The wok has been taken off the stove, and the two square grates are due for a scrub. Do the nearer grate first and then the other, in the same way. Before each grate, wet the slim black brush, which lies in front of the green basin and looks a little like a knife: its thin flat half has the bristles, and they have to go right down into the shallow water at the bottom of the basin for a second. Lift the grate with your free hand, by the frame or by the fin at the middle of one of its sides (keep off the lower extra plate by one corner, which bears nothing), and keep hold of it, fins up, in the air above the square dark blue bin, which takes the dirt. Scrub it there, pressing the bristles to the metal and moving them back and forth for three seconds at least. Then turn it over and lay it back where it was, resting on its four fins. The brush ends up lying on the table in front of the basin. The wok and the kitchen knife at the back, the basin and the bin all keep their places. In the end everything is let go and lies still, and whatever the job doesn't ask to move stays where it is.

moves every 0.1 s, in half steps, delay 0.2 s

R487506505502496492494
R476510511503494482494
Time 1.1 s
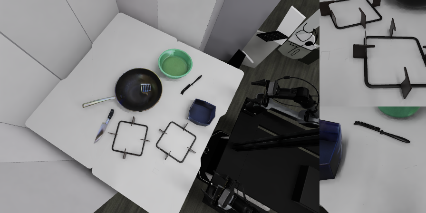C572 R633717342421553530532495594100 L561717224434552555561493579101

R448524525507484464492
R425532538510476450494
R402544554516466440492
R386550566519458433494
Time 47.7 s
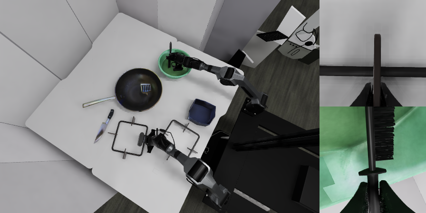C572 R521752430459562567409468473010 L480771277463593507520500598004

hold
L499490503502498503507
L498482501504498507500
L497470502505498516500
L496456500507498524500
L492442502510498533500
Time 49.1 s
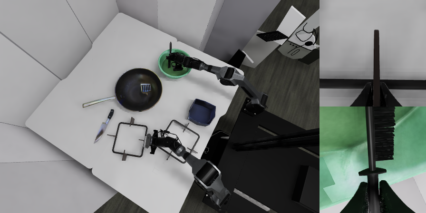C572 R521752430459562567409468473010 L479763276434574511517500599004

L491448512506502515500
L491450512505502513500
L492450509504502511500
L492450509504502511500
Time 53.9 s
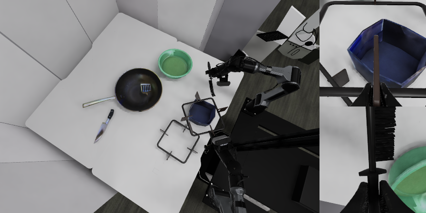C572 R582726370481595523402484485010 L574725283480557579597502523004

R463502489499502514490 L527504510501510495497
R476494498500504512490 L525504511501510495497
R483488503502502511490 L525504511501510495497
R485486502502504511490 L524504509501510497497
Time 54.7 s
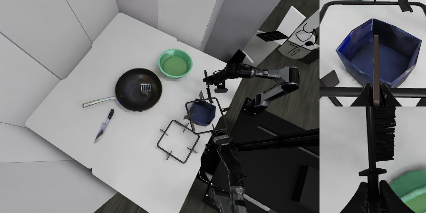C572 R578732363478596518403481484010 L577726285485557581598500518004

R494490501
R496490500
R498492501
R498494501
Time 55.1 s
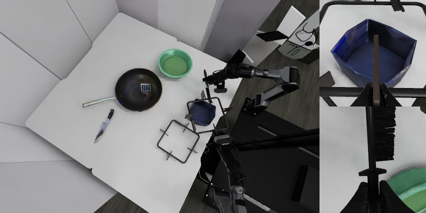C572 R577732363476595519403479484010 L578726285487557581599499517004

R498494501
hold
hold
hold
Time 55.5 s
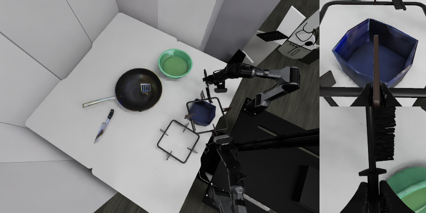C572 R577731363475595519404478484010 L578726285486557581598499517004

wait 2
R480496498500496500490
R461492497499492498490
R448494502501494497490
R449500508499496494490 L500498500
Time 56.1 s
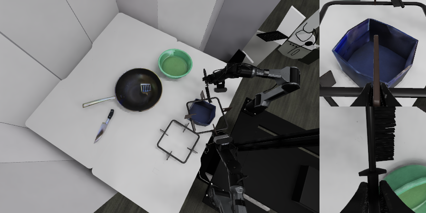C572 R575729363473594519404476484010 L578726285486557581598499517004

R453506518498498492490
R455506526498500492490
R475510496 L504496502
R494514466 L509494504
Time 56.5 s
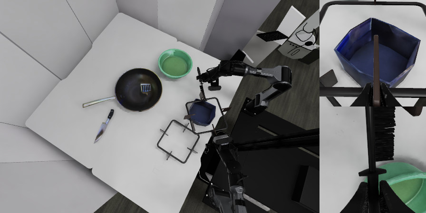C572 R565727365473595519405477480010 L577726285485557580598499519004

R507518445 L514494504503506501497
R512520429 L512494505503506501497
R507512459 L512492505503506501497
R499506491 L509494504501506502497
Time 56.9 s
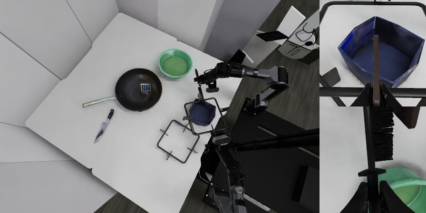C572 R564729361475595519404479480010 L576726284483558580598499521004

R491500533 L509494504501506502497
R485494562 L509492504501506502497
R483494563 L509494504
R483498547 L507500500
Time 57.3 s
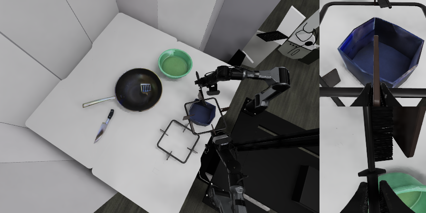C572 R565729360476595519404480480010 L576726285483557580598500520004

R490506499 L507502500
R497510463 L506502499
R503514441 L506502499
R504514426 L506502499
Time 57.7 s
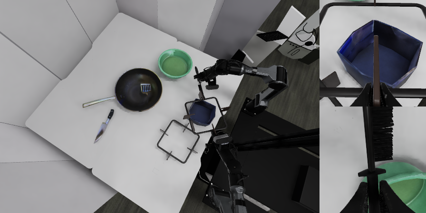C572 R564728366477595519404481480010 L576725285484557581598500520004

R497508455496502505490 L504500500
R490504487497502506490 L504498500
R482496529499502505490 L504498500
R476492558499502505490 L504498502
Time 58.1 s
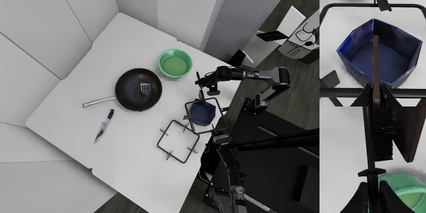C572 R566730358478596519404482480010 L577725285484557580598500520004

R474492559500502507490 L504498502
R476494546499502505490 L503498501
R484502500499502505490 L503496501
R491508464497504506490
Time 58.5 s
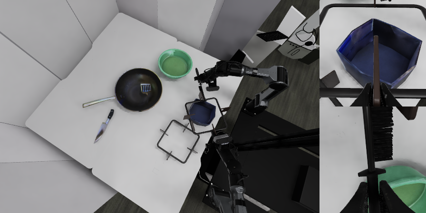C572 R565728365478596519404482479010 L577725285484557580598500519004

R497512442497504506490
R498512425497504506490 L501496502
R491506452497504506490 L501496502
R484500484498504508490 L501494502
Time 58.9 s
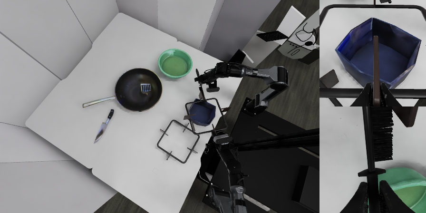C572 R566729362479596520404483480010 L577725285485558580598500519004

R477494527498502508490 L501494502
R472490555498502508490 L501494502
R471490558498502508490 L501496502
R474494547499502505490
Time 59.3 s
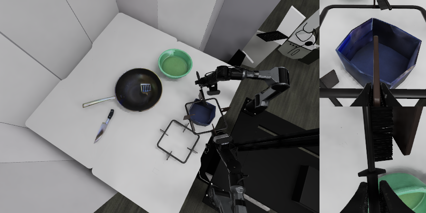C572 R566729360478596519404482480010 L577725285484558580598500519004

R484502500499502505490
R490506462497504506490 L502502499
R496512440497506506490
R497512423495504507490 L500500500
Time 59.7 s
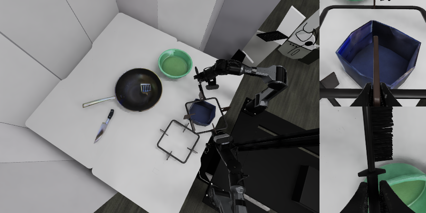C572 R564729366478596519404482479010 L577724285484557581598500519004

R490506450496504509490
R482500485496504509490
R474494527498502508490
R468490557498502508490 L500498500
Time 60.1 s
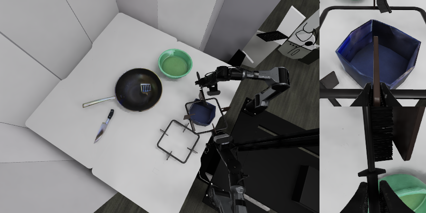C572 R566730358479596519403483480010 L577725285484558580598500519004

R468488557499502510490
R473492545499502510490
R481500499498502508490
R486504464498504508490 L500496500
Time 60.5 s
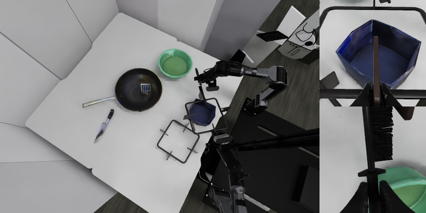C572 R565729365478596519404482479010 L577725285484558580598500519004

R492508442497506506490
R494510425497504506490 L500496500
R488506451496504509490 L499496503
R483502482496504509490 L499494503
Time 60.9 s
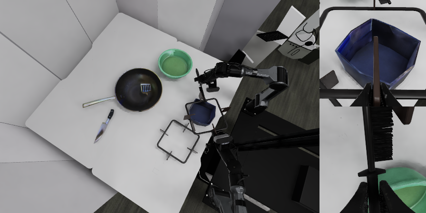C572 R565729362479596520404483479010 L577725285485558580598500519004

R476494526496504509490 L499494503
R469490555498502508490 L499494503
R470490556498502508490 L501496502
R473496545500502507490
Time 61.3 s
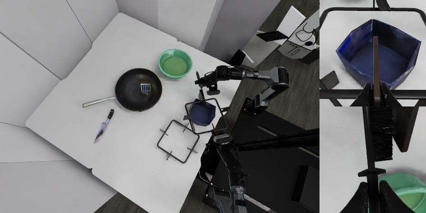C572 R565729360479596519404483480010 L577724285484558580598500519004

R500500523500502507490 L502504499
R518500511497504506490 L501504497
R521502504497504506490 L499504498
R521498504497504506490 L496504498
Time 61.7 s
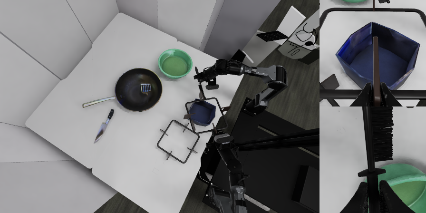C572 R565728367478596519404482479010 L577723286485557581598501518004

R517496502498506508490 L491504496499494498497
R517496502497506506490 L489506497499494498497
R514496501497506506490 L486506496499492498497
R514498501498506504490 L485506495497492499497
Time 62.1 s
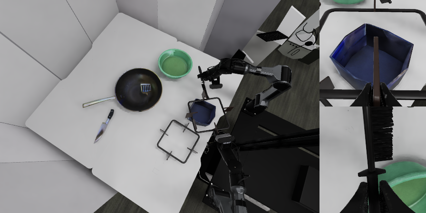C572 R570728367477595519404481480010 L579723286488556582599500515004

R514500501 L484508496497492499497
R520504502 L484508496496492500497
R523506503 L485506495497492499497
R518508503 L485506495498492501497
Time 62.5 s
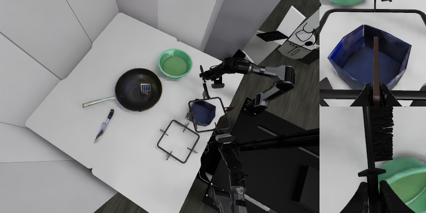C572 R571726367474595519404478482010 L580723286488556582599499514004

R511508503 L486506496498494501497
R508510502 L487504498498494501497
R507510500 L492500498
R507510500 L497500499
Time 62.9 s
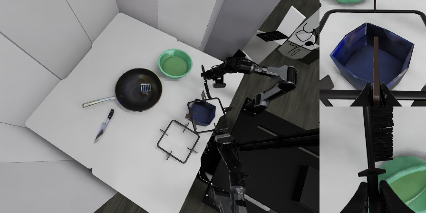C572 R573725368474595519404477483010 L578723286487557581599499516004

R507510500
R507510500
R504506500
hold
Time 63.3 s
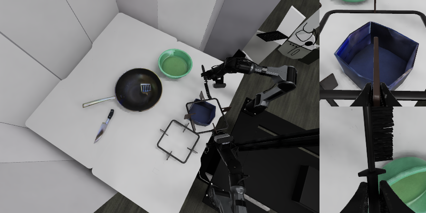C572 R573726368475595519404478483010 L577724286485557581598500518004

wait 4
R501486502 L490490506500500507497
R501472502498502501490 L478482510500502516497
R518452520499518505490 L456466521497502532497
R535436537498534508490 L438456529496502541497
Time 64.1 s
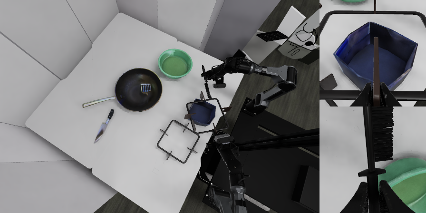C572 R574726368475595519404478484010 L577723286485557581598501517004

R517448550488562516490 L412444535490500559497
R489466553481582523490 L394438540484500569497
R465528555477590516490 L378436540476498578497
R451584556475588505490 L368434539471498581497
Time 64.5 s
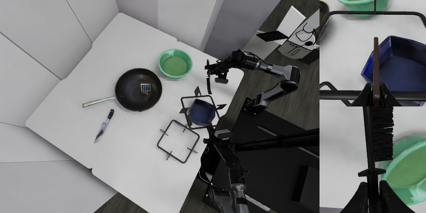C572 R576718374472594522405471506010 L567715291473553580595527515004

R459628553478576494490 L362436533466496577497
R473646553483564487490 L359436528462496578497
R486652531489548481490 L359434519458494575497
R494658510490538475490 L356434511454492573497
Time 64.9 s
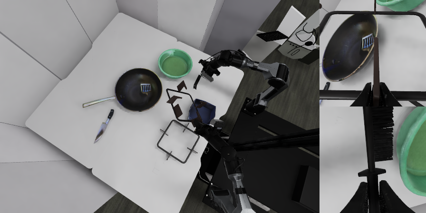C572 R570731381481596520419473552010 L546704297449549571574567507004

R499654487494524473490 L352440500449492568497
R500646472498514476490 L348444493446490566497
R500618472500506484490 L348458484438488561497
R499596482501502490490 L345466476432486558497
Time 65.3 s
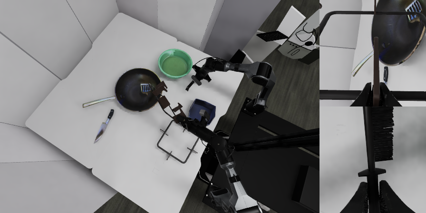C572 R570757383499599517429487570010 L522695300430542557542590486004

R498566492 L344484465422484549497
R499550498 L344496458418484545497
R499534498 L349516453413484537497
R501524497 L354532450409486530497
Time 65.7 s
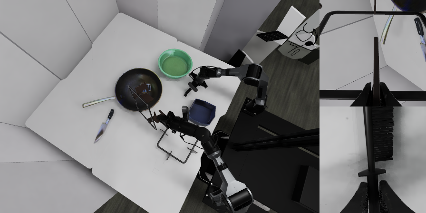C572 R570771380504599516430491571010 L497691297415537537516586451004

R502516499 L361552451406488522497
R502512499 L368566451406492517497
R502510499501498497520 L382574452412494511497
R503508498501498497520 L395576454416496507497
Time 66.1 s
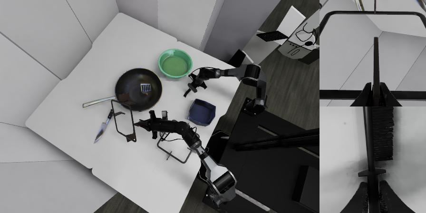C572 R570774380504599517430490571010 L476698292409537517509558419004

R503508498501498497514 L420566458433498504497
R502508496 L438554460445498504497
R502498496 L461534469465498504497
R503486494 L476516479480498505497
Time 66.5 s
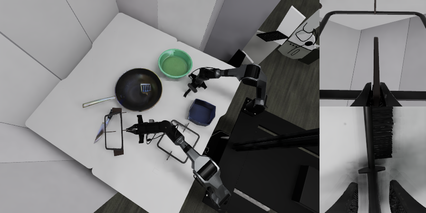C572 R570774380504599517430490571028 L457716285408540498507513401004

R505462488501500497505 L487496485490498506497
R505440485501500497505 L491484484492498507497
R514412480501500497505 L493480483494498506497
R515396478 L493482483494496506497
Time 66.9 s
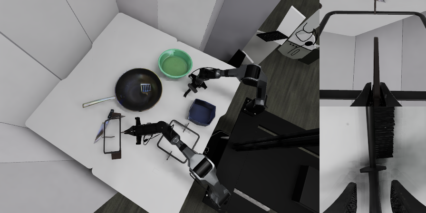C572 R570772379504598517430491570032 L454722284408540495507503400004

R519398480 L494482485496496505497
R521408481 L494482485496498505497
R521430484498500501506 L495484487496498505497
R515446487498500501506 L497488490
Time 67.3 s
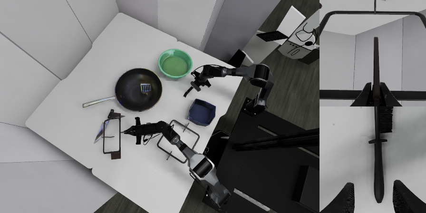C572 R573758377505598519430490571035 L454722284408539495506502400004

R508466491 L498490492
R505480493 L499492491
R501486495 L500494493
R501486495 L501496495
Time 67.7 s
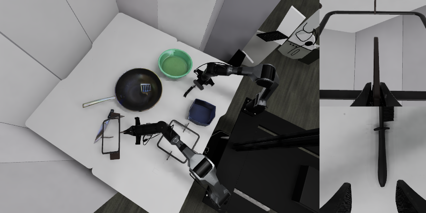C572 R575751376504598519430490571040 L453721284407538495506501400004

R501488495 L500496496
R500490496
R496492498
R497494499
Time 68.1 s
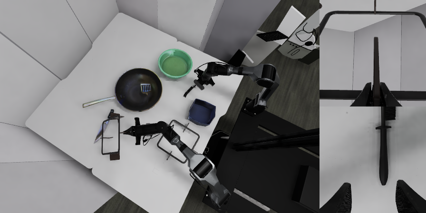C572 R575751375505598518430490571040 L453720283407537494507501400004

hold
hold
hold
hold
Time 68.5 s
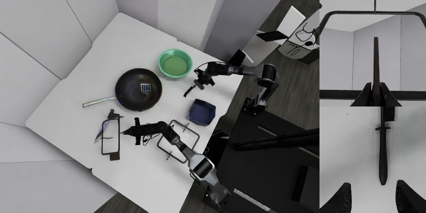C572 R575750375504598518430490571040 L453720283407537494507501400004

L503502501500500500507
L505504501
L514508501
L523520503
L538544506499500491500
L554558510500500488500
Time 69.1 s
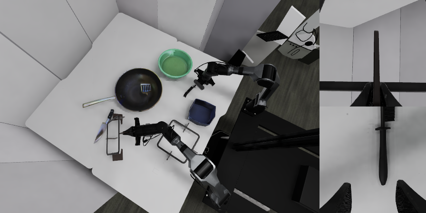C572 R575750375504598518430490571040 L453717282407535494507501400004

L567576512501500481500
L577592513501500474500
L557588511501500474500
L557608511500500468500
